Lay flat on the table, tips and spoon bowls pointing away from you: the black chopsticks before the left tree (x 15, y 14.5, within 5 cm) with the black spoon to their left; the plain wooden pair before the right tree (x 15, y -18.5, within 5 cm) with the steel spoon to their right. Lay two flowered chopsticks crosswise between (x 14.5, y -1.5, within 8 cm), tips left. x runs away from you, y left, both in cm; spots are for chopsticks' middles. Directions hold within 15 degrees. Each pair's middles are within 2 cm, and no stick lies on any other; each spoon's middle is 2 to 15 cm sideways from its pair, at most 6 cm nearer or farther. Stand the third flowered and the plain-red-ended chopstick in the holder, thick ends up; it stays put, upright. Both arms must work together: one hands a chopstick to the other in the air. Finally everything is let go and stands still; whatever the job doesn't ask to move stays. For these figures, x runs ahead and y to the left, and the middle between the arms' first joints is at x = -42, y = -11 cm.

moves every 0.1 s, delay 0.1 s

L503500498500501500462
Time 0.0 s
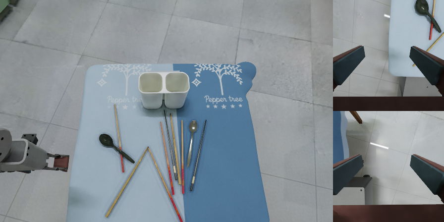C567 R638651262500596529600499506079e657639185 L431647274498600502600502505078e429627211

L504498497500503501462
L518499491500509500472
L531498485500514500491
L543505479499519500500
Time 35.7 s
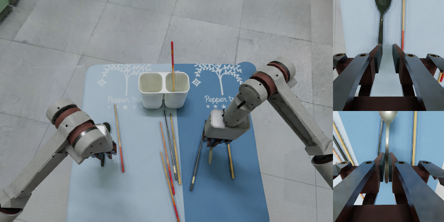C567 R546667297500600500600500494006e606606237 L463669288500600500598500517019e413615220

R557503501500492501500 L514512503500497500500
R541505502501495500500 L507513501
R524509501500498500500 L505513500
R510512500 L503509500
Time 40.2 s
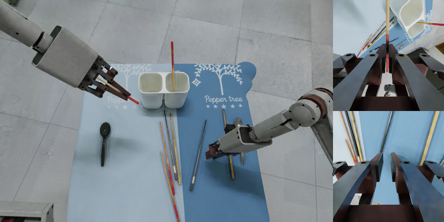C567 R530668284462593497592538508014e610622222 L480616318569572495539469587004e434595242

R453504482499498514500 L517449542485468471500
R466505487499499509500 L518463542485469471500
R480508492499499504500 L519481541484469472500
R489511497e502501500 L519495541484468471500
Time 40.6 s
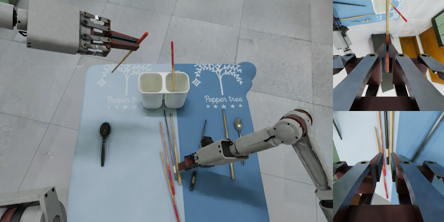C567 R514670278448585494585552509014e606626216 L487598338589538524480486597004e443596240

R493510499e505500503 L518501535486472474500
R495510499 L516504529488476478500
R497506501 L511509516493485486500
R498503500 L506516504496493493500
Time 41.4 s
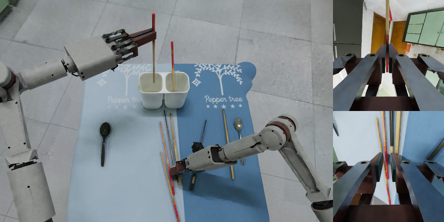C567 R511675277449586493585552510014e606626216 L494615348584513553445516582004e459616225

L498546490
L498540491e487514487
L499525495e486511491
L499513497
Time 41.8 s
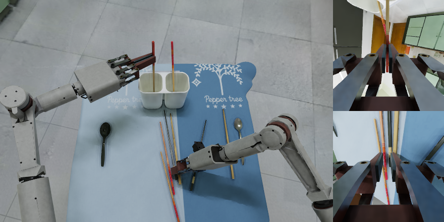C567 R511675277449585493585552510014e607626217 L494632345583513554445517582004e456621220

Re508500503 L499504499
Re507500503
hold
hold
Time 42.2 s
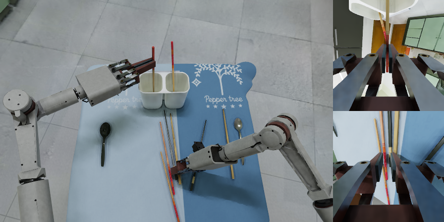C567 R511675277449586494585552510014e608625218 L494633345584513553445517582004e455622219

hold
hold
hold
hold
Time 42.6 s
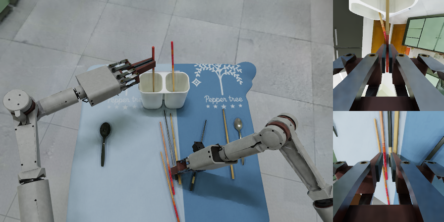C567 R511675277449586493585552510014e608625218 L494633345584513553445517582004e455622219

hold
R499503500500501501486
R499505500500501501486
R498505499500500500495
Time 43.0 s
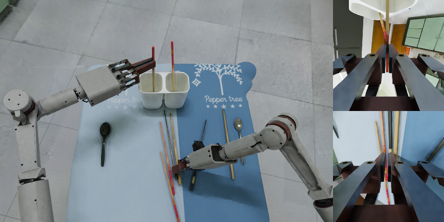C567 R511675278448585495585552509000e609626218 L494633345584513553445517582004e455622219

R497505499
R498505499
R499504500
R501502500e507499504
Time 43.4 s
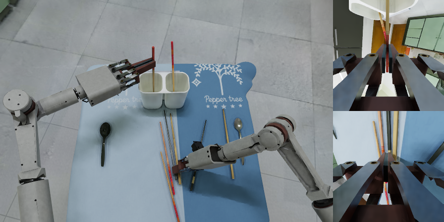C567 R510677278448585495585552509000e609626218 L494633345584513553445517582004e455622219

R503501500e509499505
R508501502
R510502501
R511501501
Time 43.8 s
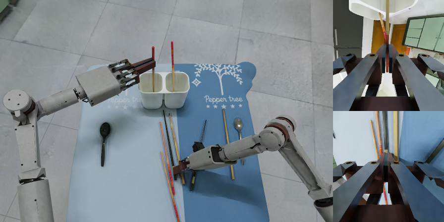C567 R513677278448585495585552509000e612626218 L494633345584513553445517582004e455622219

R512500501
R509500500
R506499500
R504494500500499498500
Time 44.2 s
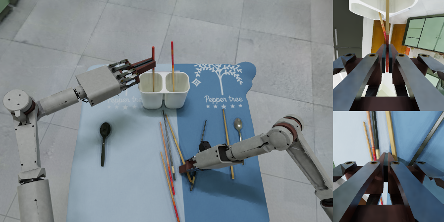C567 R516677278448585494585552509000e613626219 L494633345584513553445517582004e455622219

R502490500501499497500
R502486501503497486500
R504483501504494475500
R503484502505492471500
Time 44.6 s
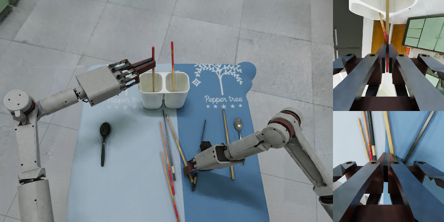C567 R519673277468594495593533515000e608620224 L494633345584513553445517582004e455622219

R503489503505492470500
R499498502503495481500
R496505501502498491500
R497510500501499496500
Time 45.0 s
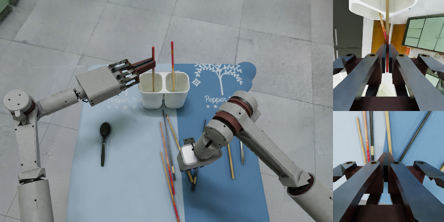C567 R520672279498600500597502523000e594607232 L494633345584513553445517582004e455622219

R497510500
R498507499
R499505499
R500502500
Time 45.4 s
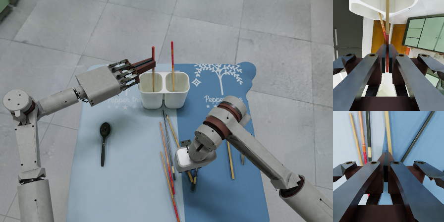C567 R519675279499600500597501523000e592606231 L494633345584513553445517582004e455622219

hold
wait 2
R503502502500497500519
R507504504500494500519
R505504503500493499515
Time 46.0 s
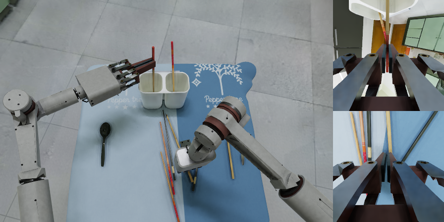C567 R520676279499600500596501528016e592606231 L494633345584513553445517582004e455622219

R502504503500494499500
R499504501500497500500
R498504500
R499504500
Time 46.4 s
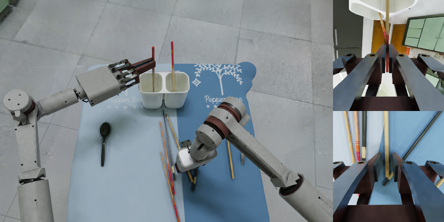C567 R520678280499600500594501533018e593607232 L494633345584513553445517582004e455622219

R500504500
R500504500
R500503500
hold
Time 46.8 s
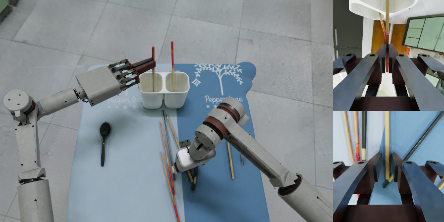C567 R520679280499600500594501533018e592606231 L494633345584513553445517582004e455622219

hold
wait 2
R500500500500500500495
R501501500500500500495
R500501500500500500493
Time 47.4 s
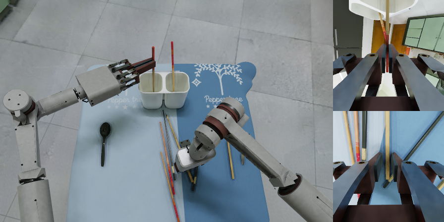C567 R520679280499600500594501534014e592606231 L494633345584513553445517582004e455622219

R501500500500500500494
R501500500500500500495
R500500500500500500495
R500500500500500500495
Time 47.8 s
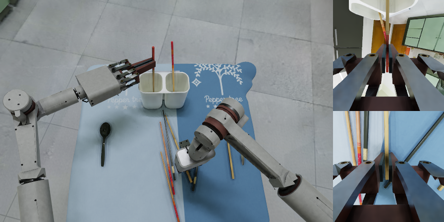C567 R519679280499600500594501534006e592606231 L494633345584513553445517582004e455622219

R500500500500500500495
R500500500500500500495
R500495500500500500495 L500500500500500500526
R500490500500500500504 L499500499500500500526
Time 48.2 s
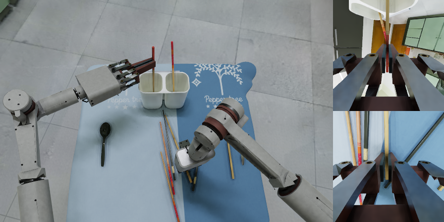C567 R520679280499600500594501534005e593606232 L494633345584513553445517582011e455622218

R503478498 L489498493500500500519
R504468495500501500500 L480497488
R518477491500506500500 L475497482502500504500e481513485
R532489487499510500500 L475496477504501508500e479516482
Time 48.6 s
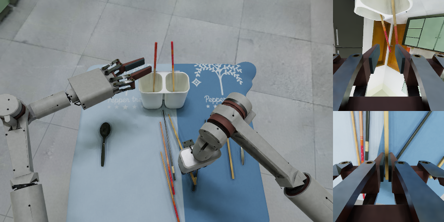C567 R523668277499600500596501530005e597608232 L486631340583514554445514582029e452625215

R546497495499514500500 L487499472511505520500
R555501503498516500500e537523491 L501500469517508530500
R546502514499513500500e527513495 L508499466519512535500
R536504522499511500500 L511498463521516539500
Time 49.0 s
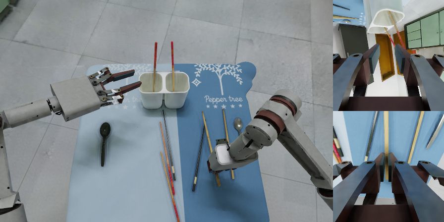C567 R544668278500600497600500509005e609614231 L486631326579538549458475587029e445630209

R523509515499506500500 L512500462520520538500
R511512507 L512505462518523537500
R505512502 L511514462516526537500
R503511500 L511521462514528535500
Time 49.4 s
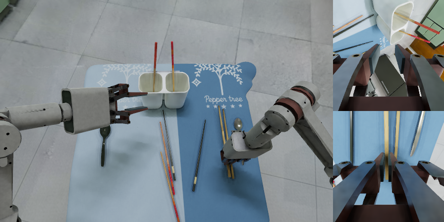C567 R550672284500600497600501504005e614616232 L490634310562568539514442580029e436629209

R501508500 L511527463511532533500
R501504500 L512530463509534532500
L512531463506536530500e495487518
L511532462503537529500e502486521
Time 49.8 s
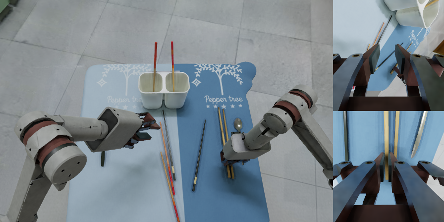C567 R551674283500600497600501504005e614616231 L495647294538590522576456548029e429624215

L513531463501538527500
L512531464498540525500
L509527468495535521500
Re496503496 L508522474494529517500
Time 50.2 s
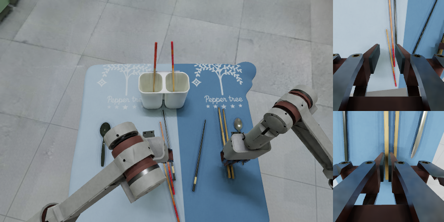C567 R551674283500600497600501504005e614617231 L499661278509599505600491496029e431618224

Re497503496 L506514484496518510500
L503506493498508504500e515505497
L501502497499504501500e511508494
L502501498
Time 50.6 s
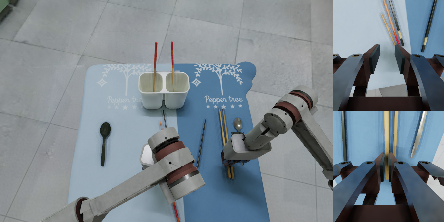C567 R551675283500600497600501504005e614617230 L501665274500600499597500478029e436616227

hold
hold
hold
hold
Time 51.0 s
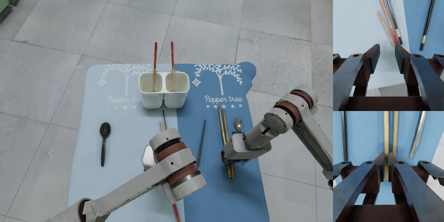C567 R551675284500600497600500504005e614617230 L501665274500600499597500477029e437617226

R501501500
R502501500
R502503500
R502505501
R502505500
R501504500
R501502500
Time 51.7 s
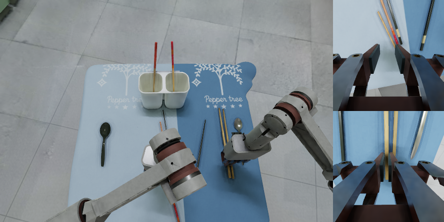C567 R551676284499600497600501504005e614618230 L501665274500600499597500477029e437617226

R501501500
hold
hold
hold
R500500500500501500514 L500500500500500500490
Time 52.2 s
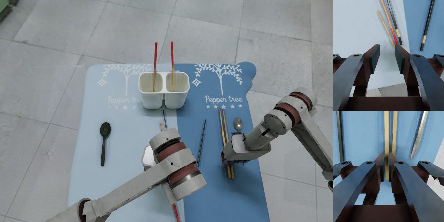C567 R552677284499600497600501504005e614618229 L501665274500600499597500477029e437617226

R500500500500501500506 L500500500500500500490
L500500500500500500493
hold
hold
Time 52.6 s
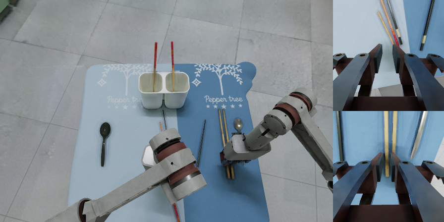C567 R552677284499600497600501503012e614618229 L501665274500600499597500477020e437617226

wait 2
R500493500
R500487500
R501480496501499500500
R504475492 Le507505495
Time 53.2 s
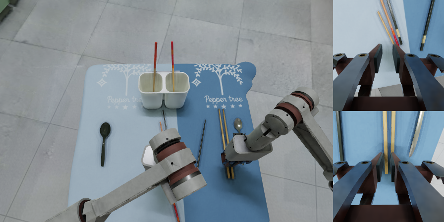C567 R552673282500600496600500504012e616619229 L501665274500600499597500477020e437617226

R512482477501495501500 L502500500e510506494
R521491462501492501500 L505501499
R527495450502491500500 L518502500
R531497444502490500500 L531503501
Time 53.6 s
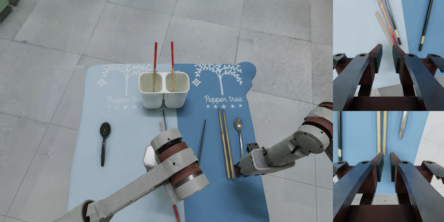C567 R561665268499600499599501513012e623624224 L505665274500600499597499478020e443618225

R528498449501491500500e525524468 L544504500
R523498457501493500500e519518472 L553505500e550497498
R514499473500496500500 L544507500e543498496
R508500488 L534508498
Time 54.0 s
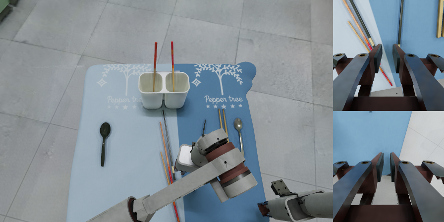C567 R571665249500600499597501524012e633631214 L526667275502600500597498477020e456617226

R503500496 L516511499
L503513500
L498512500
L497512499
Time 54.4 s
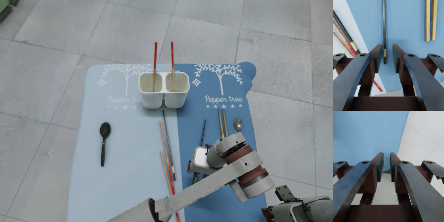C567 R572665249500600500597500524012e634632213 L529672275501600499597499477020e461617226

L497508499
L498505500
L499502500
hold
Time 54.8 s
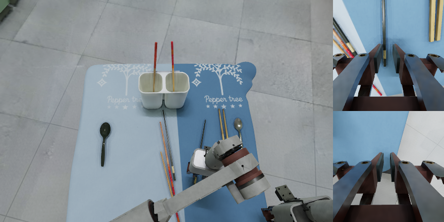C567 R572665249500600500597500524012e634632213 L529675274501600499597499477020e461618225

hold
hold
hold
hold
hold
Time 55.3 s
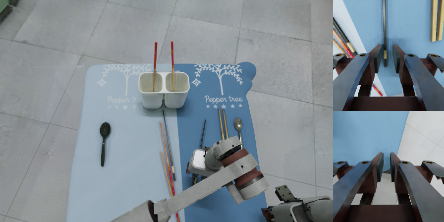C567 R572665249500600500597500524012e634632213 L528675274501600499597499477020e460618224

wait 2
L498503501500499501500
L497507501
L497507500
L497505500
L498504500
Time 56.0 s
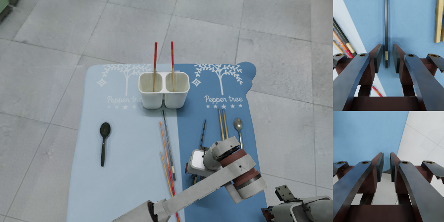C567 R572665249500600500597500524012e634632213 L527677275500600499598499478020e460618224

L499504500
L500504500
L500503500e503504495
Le503504495
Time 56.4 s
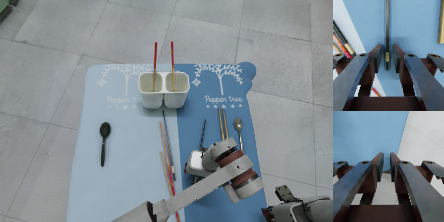C567 R572665249500600500597500524012e634632213 L527679275500600500597500477020e460619223

hold
hold
hold
L501501499500499500481
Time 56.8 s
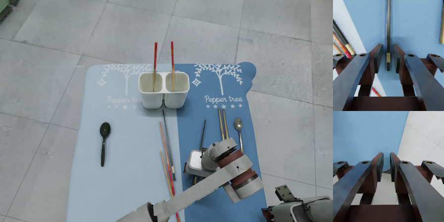C567 R572665249500600500597500524012e634632213 L527679275500600500597500478020e461620223

L502501499500499500480
L501500499500500500491
hold
hold
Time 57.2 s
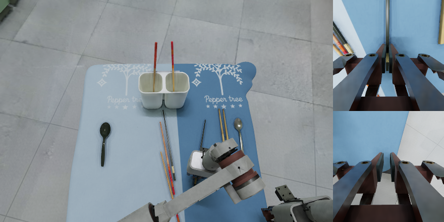C567 R572665249500600500597500524012e634632213 L527679275500600500598500478005e461619223

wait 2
L500494500500500500504
L500489500
L498478499
L495467498
L478477494501497499500
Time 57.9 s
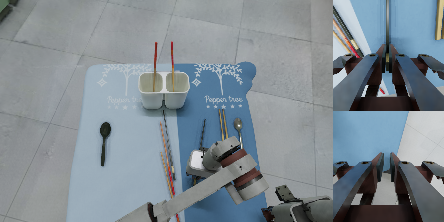C567 R572665249500600500597500524012e634632213 L526671273499600499598500478005e458620222

L462489490501494499500
L447497490500493500500
L437501493500492501500
L433501502500491500500
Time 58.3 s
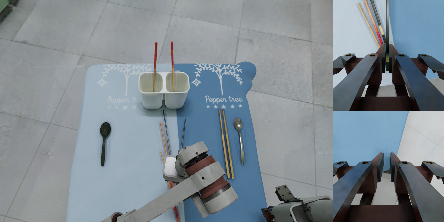C567 R572665249500600500597500524012e634632213 L505667269500600500599500488005e446624219

L433500510500492500500
L435500522500492500500
L440500531500492500500e470495499
L455503528500494501500e481495501
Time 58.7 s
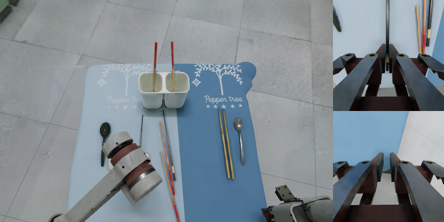C567 R572665249500600500597500524012e634632213 L477667276501600499600499500005e430625215

L472506521500496500500
L486510511
L496515503
L499517500
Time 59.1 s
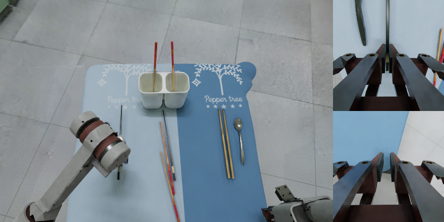C567 R572665249500600500597500524012e634632213 L470672282501600500600499504005e425624215

L500516500
L500513500
L500511499
L499507500
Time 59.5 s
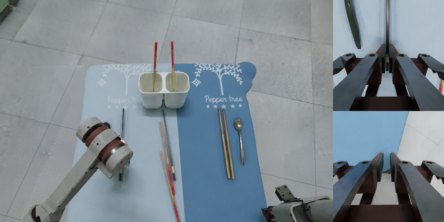C567 R572665249500600500597500524012e634632213 L470678282501600500600499504005e425625213

L499504500
hold
hold
hold
